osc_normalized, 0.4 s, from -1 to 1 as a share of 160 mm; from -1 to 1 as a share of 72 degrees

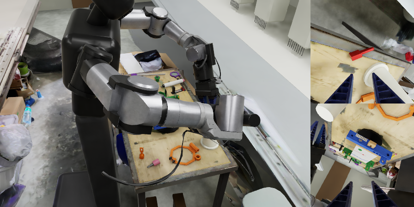R 345 -248 243, -7 73 -68, -81 -44 -39, 30. L 487 -27 90, 20 -38 -90, 60 -69 42, 30. Camera 113 -981 905, 9 78 -62, 99 -12 0

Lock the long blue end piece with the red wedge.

[0.003, -0.002, 0.000, 0.000, 0.000, 0.000, 0.42, -0.018, -0.022, -0.056, -0.042, 0.105, 0.340, 0.42]
